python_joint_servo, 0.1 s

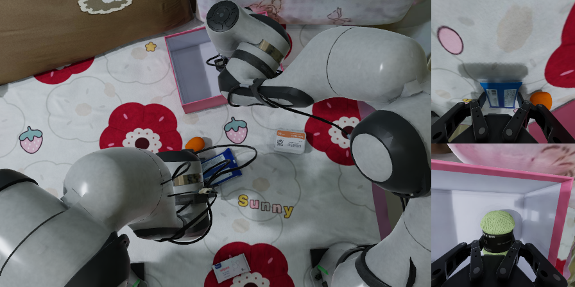R joints -1 33 27 -112 -40 135 42, 571 -93 50, 10 -21 -97, 16 -96 23, 64. L joints -24 11 -17 -154 -133 163 -21, 285 31 4, 16 -49 -86, 93 36 -3, 79. Camera 113 26 1111, 22 -2 -97, -7 -100 0
right.servo_j([-0.019, 0.571, 0.465, -1.959, -0.701, 2.353, 0.741])
right.gripper.move(0.064)
left.servo_j([-0.425, 0.189, -0.305, -2.691, -2.328, 2.839, -0.367])
left.gripper.move(0.079)

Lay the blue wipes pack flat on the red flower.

right.servo_j([0.015, 0.607, 0.435, -1.930, -0.751, 2.375, 0.787])
right.gripper.move(0.090)
left.servo_j([-0.426, 0.196, -0.298, -2.696, -2.338, 2.829, -0.348])
left.gripper.move(0.059)
